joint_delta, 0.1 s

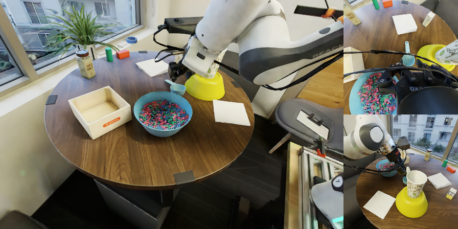R joints 13 2 -7 -125 -39 147 -112, 637 14 91, 45 -31 -84, -56 -83 1, 53. Camera 423 491 396, 32 -66 -68, -86 -51 9

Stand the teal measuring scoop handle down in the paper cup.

R501500499500500500500502
